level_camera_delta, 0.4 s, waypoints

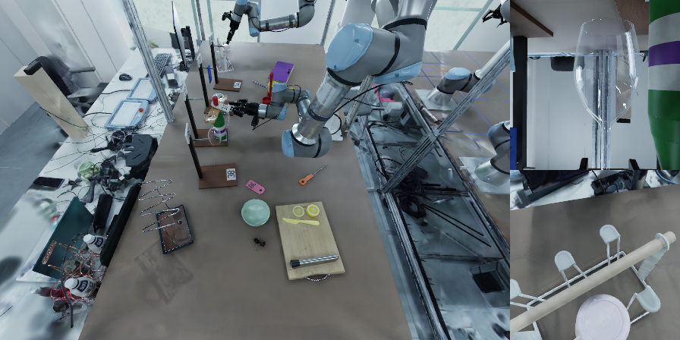R -194 811 1878, -38 92 2, 19 6 98, 70. L -128 803 1052, -98 0 21, -21 0 -98, 39. Camera 996, 2 80 59, 100 -2 0

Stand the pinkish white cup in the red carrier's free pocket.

R481541499499503500499 L500500500500500500501
